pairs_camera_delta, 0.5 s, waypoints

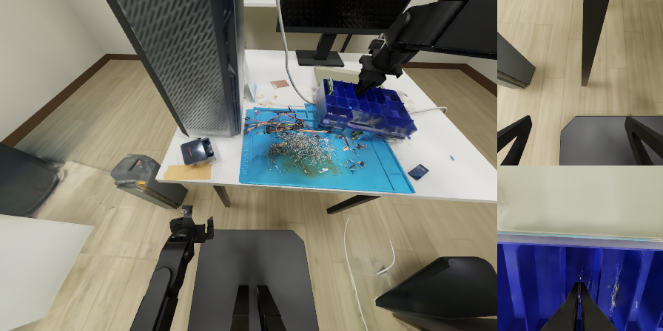R 370 -250 472, -2 37 93, 99 15 -4, 3. L -197 211 548, 0 -19 98, 100 1 0, 99. Base. Camera 349, 0 -50 -87

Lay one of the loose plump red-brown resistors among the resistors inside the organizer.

R: position x=+1 y=+0 z=+0 rotation rx=+0.5 ry=-0.1 rz=-0.3 grip=+15 | L: position x=+0 y=+0 z=+0 rotation rx=+0.1 ry=+0.2 rz=+0.5 | base forward=+0 left=+0 turn_left=+0.0
